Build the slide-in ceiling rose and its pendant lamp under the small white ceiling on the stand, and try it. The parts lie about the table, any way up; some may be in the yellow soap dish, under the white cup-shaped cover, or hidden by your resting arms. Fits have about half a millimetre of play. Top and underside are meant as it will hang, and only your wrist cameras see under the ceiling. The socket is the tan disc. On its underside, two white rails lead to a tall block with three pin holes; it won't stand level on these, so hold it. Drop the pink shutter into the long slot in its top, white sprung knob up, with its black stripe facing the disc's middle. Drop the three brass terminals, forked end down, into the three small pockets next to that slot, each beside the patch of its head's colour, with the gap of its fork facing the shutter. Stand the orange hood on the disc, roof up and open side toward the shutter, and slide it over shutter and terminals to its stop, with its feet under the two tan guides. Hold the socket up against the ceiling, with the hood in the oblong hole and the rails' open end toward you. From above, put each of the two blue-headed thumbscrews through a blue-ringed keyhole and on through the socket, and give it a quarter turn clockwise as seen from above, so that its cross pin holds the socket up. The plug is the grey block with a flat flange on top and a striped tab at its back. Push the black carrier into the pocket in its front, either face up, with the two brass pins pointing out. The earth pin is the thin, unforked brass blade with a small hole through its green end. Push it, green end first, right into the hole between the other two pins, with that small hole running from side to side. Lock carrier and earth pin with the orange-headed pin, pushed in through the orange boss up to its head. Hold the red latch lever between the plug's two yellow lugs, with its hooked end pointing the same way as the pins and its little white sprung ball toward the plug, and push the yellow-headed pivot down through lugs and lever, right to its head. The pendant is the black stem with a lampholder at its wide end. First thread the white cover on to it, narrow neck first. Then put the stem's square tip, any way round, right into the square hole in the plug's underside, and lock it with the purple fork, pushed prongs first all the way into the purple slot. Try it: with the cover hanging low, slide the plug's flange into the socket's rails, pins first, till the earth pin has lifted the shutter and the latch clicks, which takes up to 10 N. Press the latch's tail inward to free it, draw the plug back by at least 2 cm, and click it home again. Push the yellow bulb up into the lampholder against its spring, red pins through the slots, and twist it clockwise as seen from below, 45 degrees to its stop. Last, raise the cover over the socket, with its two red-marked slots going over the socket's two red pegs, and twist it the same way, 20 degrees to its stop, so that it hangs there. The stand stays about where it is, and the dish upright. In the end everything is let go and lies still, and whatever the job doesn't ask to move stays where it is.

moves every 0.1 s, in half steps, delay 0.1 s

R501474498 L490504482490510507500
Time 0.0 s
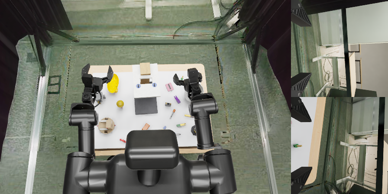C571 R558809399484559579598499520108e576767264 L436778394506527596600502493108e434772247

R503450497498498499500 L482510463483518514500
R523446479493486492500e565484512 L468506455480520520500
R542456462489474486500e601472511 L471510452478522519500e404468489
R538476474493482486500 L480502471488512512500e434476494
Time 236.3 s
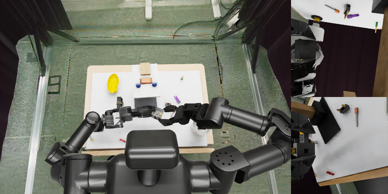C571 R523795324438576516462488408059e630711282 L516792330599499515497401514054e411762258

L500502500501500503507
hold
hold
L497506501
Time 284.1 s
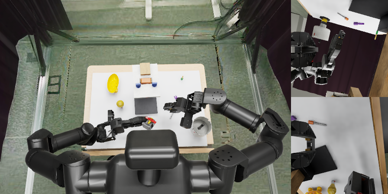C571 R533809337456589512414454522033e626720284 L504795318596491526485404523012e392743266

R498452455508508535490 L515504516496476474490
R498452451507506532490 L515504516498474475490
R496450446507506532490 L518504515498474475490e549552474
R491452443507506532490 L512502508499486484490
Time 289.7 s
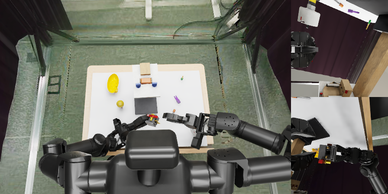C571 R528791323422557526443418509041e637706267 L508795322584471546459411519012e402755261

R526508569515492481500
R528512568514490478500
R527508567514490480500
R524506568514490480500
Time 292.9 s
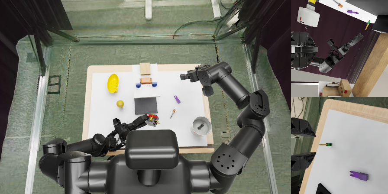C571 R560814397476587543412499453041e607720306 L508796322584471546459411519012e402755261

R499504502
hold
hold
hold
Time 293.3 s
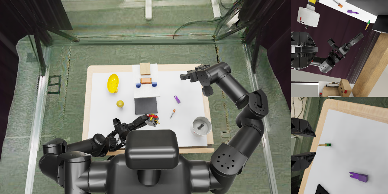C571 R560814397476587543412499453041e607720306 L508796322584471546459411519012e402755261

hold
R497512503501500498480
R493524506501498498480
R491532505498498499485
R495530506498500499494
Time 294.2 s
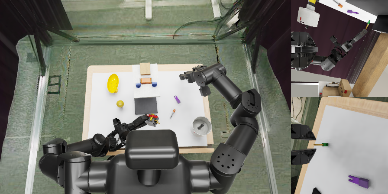C571 R558821399477587543412500453023e602723308 L508796322584471546459411519012e402755261

R499514502
R499514502
R499514502
R497510501
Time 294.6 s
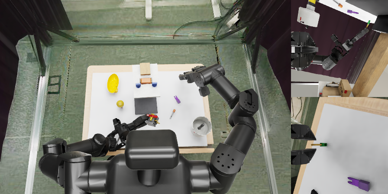C571 R558824400477587543412500453023e600724309 L508796322584471546459411519012e402755261

R498504499
hold
hold
hold
R502502501500500500478
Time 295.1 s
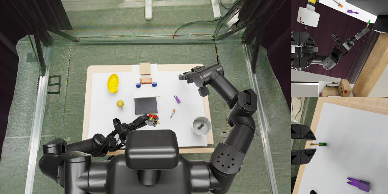C571 R558825400477587543412500453023e599725309 L508796322584471546459411519012e402755261

R502504501502500501478
R500504500502500501486
R502504496
R502502496
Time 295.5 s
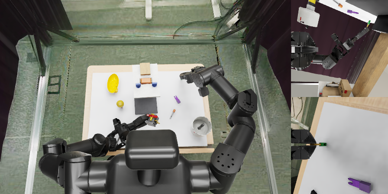C571 R558825400476587544412500452005e599725309 L508796322584471546459411519012e402755261

R502502496
R503502497
R503504497
R503504497
R503502497
R502478495 L494492504493504501490
R501454494 L485486509483510503490
R494438484503500508497 L482482511482512505490
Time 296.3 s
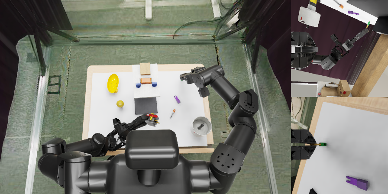C571 R558824398477587543412500452005e602724308 L507795322585474546460411523012e400754262

R485434471507498514497 L483482512485510504490
R488444459507496514497 L487482509486510502490
R483452451507494514497 L486484507488510503490
R482454448508496517497 L485484509488508503490
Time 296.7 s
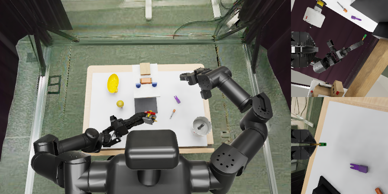C571 R554812392468583546413494450005e612720301 L504792324589481542464414537012e395748263

R482456443508496517497 L485484509486508502490
R483458442510494516497 L491490505493506501490
R479458440510494518497 L497496503
R480462438510496518497
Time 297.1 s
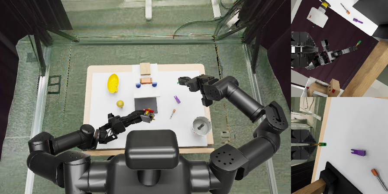C571 R550803381457575550416487447005e623717290 L502790325591485539467417544012e392744264

R479462440511494518497
R478464437511494518497
R481466436510494516497
R478468433510492516497
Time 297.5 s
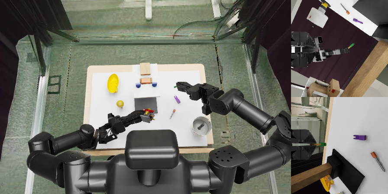C571 R545794370446564554421481442005e631713279 L502790325591485539467417544012e392744264

R478470433511492518497
R479472431511494518497
R479476431511494518497
R475476429511492518497
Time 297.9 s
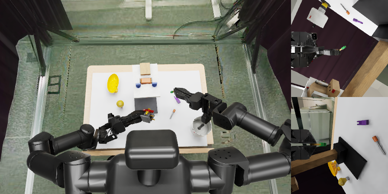C571 R540787358435551557426477436005e635708271 L502790325591485539467417544012e392744264

R478478428512492517497
R478478428512492517497
R478480428510492518497
R477480430510492518497
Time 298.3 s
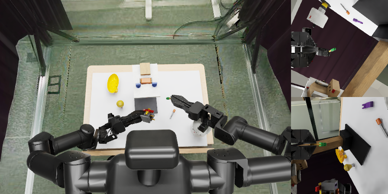C571 R535781345426536557434475430005e637706265 L502790325591485539467417544012e392744264

R477482430511492518497
R476484428511490518497
R478486428510490518497
R477488435510492518497
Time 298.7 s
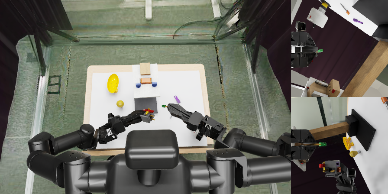C571 R530775331419520555442474423005e637707263 L502790325591485539467417544012e392744264

R478492442508492517497
R483496451505494513497
R487496461504496511497
R491496472505496509497
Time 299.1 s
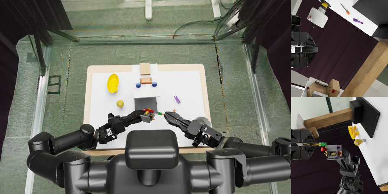C571 R525773320414507551449473418005e636712263 L502790325591485539467416544012e392744264

R488502483504498506497
R484506491
R483506494501498503497
R485506495
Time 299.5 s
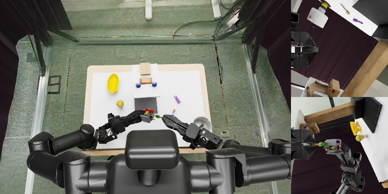C571 R523773317413503550451473417005e635716263 L502790325591485539467416544012e392744264

R487506494
R487504494501500503497
R486506496
R492504499
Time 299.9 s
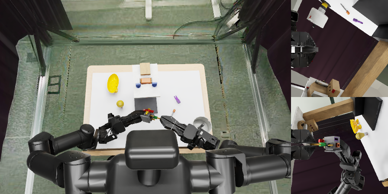C571 R520774316413501549453473416005e634718263 L502790325591485539467416544012e392744264

hold
hold
hold
R497504501501498498497
R493506501
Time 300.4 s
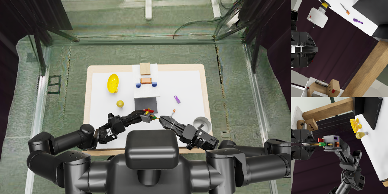C571 R519774316413501549453473416005e634719264 L502790325591485539467416544012e392744264

R491504505
R490504507
R490502507
R490502507
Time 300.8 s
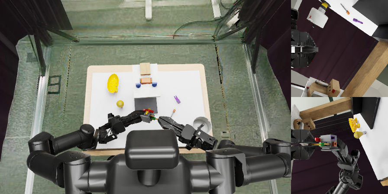C571 R518776315412502548453473416005e633721264 L502790325591485539467416544012e392744264

R492500507
R490502507
R490502507
R491504505
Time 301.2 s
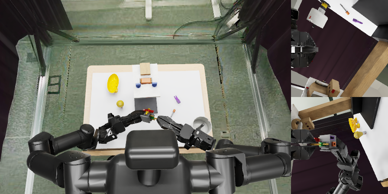C571 R516777316413502548453473416005e632722265 L502790325591485539468416544012e392744264

R489504506
R488506508
R491504505
R491504505
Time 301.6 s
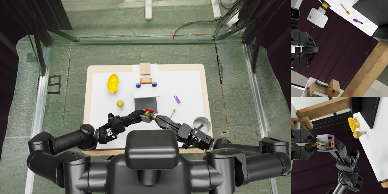C571 R514778317412502548453473416005e631724266 L502790325591485539468416544012e392744264

R490506507
R493504506
R491504505
R489506506
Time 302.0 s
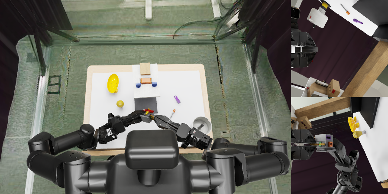C571 R513779318412502548453473416005e631726266 L502790325591485539468416544012e392744264

R491506505
R500500500
R500500500 L503496497
L504496495
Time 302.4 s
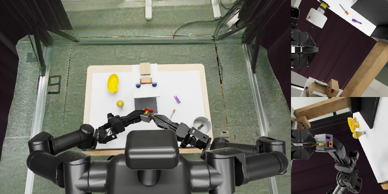C571 R512779318413502549453473416005e630727266 L501791326591486540468416544012e392744264

L503496497
L503496497
R503498499500500500514 L503496497
R507496499500500500510 L502496496
R528492491498502499507
R549488483496502498500 L497504501
R549506494484510493500 L499504502
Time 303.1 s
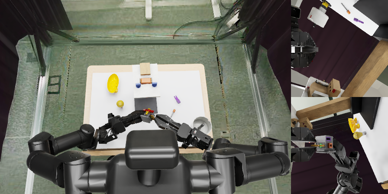C571 R515778317413502549452473416013e631724265 L502790325591485539467417544012e392744264

R537522510475518488500 L497504501
R524526515471520487500 L497504501
R520528518471520487500 L497504501
R519524522471520487500 L481504498
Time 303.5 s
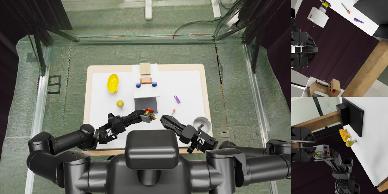C571 R523784319421519558440463429013e635716263 L502790325591485539467417544012e391744264

R518524523473520488500 L465502495499500502490
R517520525474520486500 L443504494497500503490
R517522525474520486500 L433502494495498502490
R515518529475518488500 L448508503499498502490
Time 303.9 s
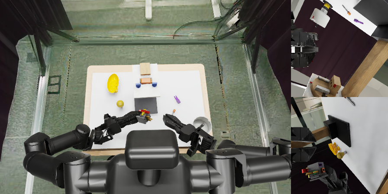C571 R527791323433541562426457449013e636712263 L495789324591485538467417546012e389741263

R516520527473518488500 L472510509504498502490
R515518529475520487500 L490508508
R514516528475520488500 L498502504
R512520527475518488500
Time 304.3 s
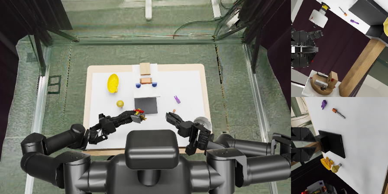C571 R532798327448560560415456470013e636712265 L489790324591486539467417545012e387739262

R512518532475518488500
R512518532475520488500
R514518533475520487500
R515520531475520487500
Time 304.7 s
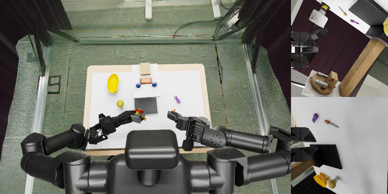C571 R536804331463577552408461492013e634715270 L489790324591486539467417545012e387739262

R514520533475520488500
R514522533475520488500
R515522535475520487500
R514522533475520488500
